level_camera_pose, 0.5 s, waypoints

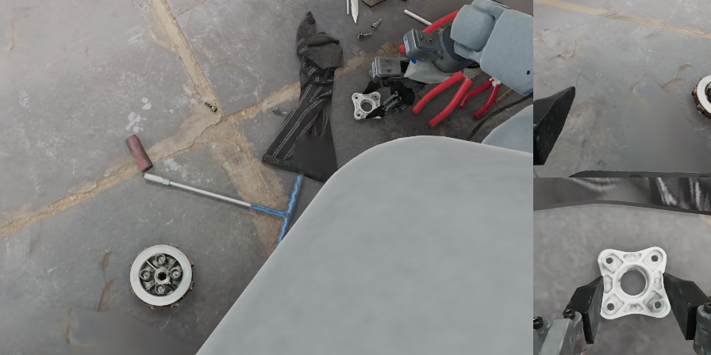R 201 1188 544, -50 87 -4, -8 0 100, 49. L -270 966 -13, -56 58 60, 73 -1 69, 101. Camera 1203, 0 95 31, 100 0 0
R550797386450587496492500600049 L432742247444558560573499569101

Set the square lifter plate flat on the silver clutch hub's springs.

R545786381451587491483501599005
